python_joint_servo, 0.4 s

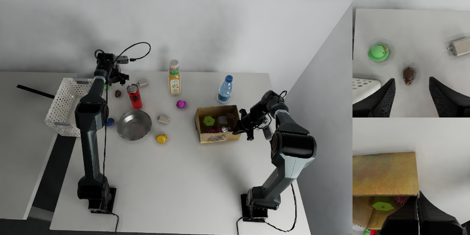R joints -8 101 -65 28 68 63, 287 -244 92, -7 42 -90, -99 -12 3, 3. L joints 1 135 -126 5 67 -6, 536 335 96, 30 10 -95, 11 -99 -7, 56. Camera -167 -8 939, 52 3 -85, 5 -100 -1
right.servo_j([-0.143, 1.765, -1.127, 0.481, 1.179, 1.104])
right.gripper.move(0.003)
left.servo_j([0.026, 2.362, -2.193, 0.089, 1.162, -0.107])
left.gripper.move(0.056)

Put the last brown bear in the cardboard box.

right.servo_j([-0.144, 1.766, -1.126, 0.483, 1.188, 1.105])
right.gripper.move(0.000)
left.servo_j([0.026, 2.365, -2.165, 0.147, 1.166, -0.112])
left.gripper.move(0.057)
